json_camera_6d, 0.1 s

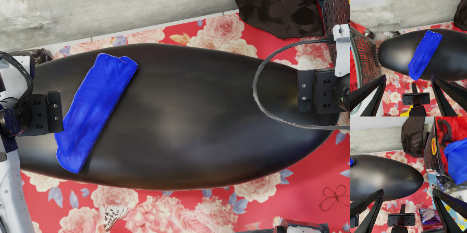R 264 -63 772, -3 -27 96, 99 -10 0, 98. L -255 -12 795, -2 -13 99, 100 -6 2, 90. Camera 1237, 0 -26 -97
{"right": {"position": [0.264, -0.063, 0.772], "rotation": [-0.096, -0.956, -0.276, 0.995, -0.101, 0.005], "gripper": 0.098}, "left": {"position": [-0.255, -0.012, 0.795], "rotation": [-0.057, -0.989, -0.135, 0.998, -0.060, 0.017], "gripper": 0.090}}

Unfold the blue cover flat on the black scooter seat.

{"right": {"position": [0.264, -0.063, 0.772], "rotation": [-0.096, -0.956, -0.276, 0.995, -0.101, 0.005], "gripper": 0.098}, "left": {"position": [-0.245, -0.020, 0.823], "rotation": [0.065, -0.996, -0.062, 0.998, 0.064, 0.016], "gripper": 0.081}}
